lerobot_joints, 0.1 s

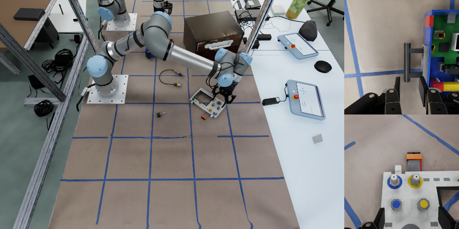R joints 79 -35 53 -90 -121 125, 725 -519 45, -38 -43 -82, -75 66 0, 73. L joints -110 -88 -124 -58 90 -17, 350 107 137, -1 -1 -100, -6 -100 1, 29. Camera 436 -1136 1006, 0 49 -87, 100 -1 0
{"right_j1.pos": 78.6, "right_j2.pos": -34.8, "right_j3.pos": 52.6, "right_j4.pos": -89.7, "right_j5.pos": -120.8, "right_j6.pos": 125.4, "right_grip.pos": 83, "left_j1.pos": -110.1, "left_j2.pos": -88.3, "left_j3.pos": -123.6, "left_j4.pos": -58.5, "left_j5.pos": 90.3, "left_j6.pos": -16.7, "left_grip.pos": 33}

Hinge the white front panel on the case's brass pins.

{"right_j1.pos": 78.4, "right_j2.pos": -34.9, "right_j3.pos": 53.4, "right_j4.pos": -90.6, "right_j5.pos": -120.9, "right_j6.pos": 125.2, "right_grip.pos": 83, "left_j1.pos": -110.1, "left_j2.pos": -88.3, "left_j3.pos": -123.6, "left_j4.pos": -58.5, "left_j5.pos": 90.3, "left_j6.pos": -16.7, "left_grip.pos": 32}
